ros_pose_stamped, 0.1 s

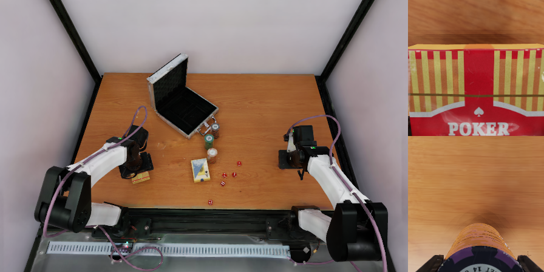R 241 -299 80, 39 1 -92, 1 -100 -1, 39. L 213 272 43, 14 8 -99, 34 -94 -3, 65. Camera -175 4 934, 52 1 -85, 1 -100 -1
right_pose: {position: {x: 0.2412, y: -0.2988, z: 0.0796}, orientation: {x: -0.980, y: -0.002, z: -0.201, w: 0.005}}
right_gripper: {position: 0.0395}
left_pose: {position: {x: 0.2131, y: 0.2720, z: 0.0434}, orientation: {x: -0.982, y: -0.171, z: -0.077, w: 0.029}}
left_gripper: {position: 0.0655}

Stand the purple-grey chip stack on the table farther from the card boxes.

right_pose: {position: {x: 0.2351, y: -0.3337, z: 0.0816}, orientation: {x: -0.977, y: 0.052, z: -0.208, w: -0.012}}
right_gripper: {position: 0.0000}
left_pose: {position: {x: 0.2227, y: 0.2998, z: 0.0458}, orientation: {x: -0.993, y: -0.074, z: -0.095, w: 0.004}}
left_gripper: {position: 0.0244}
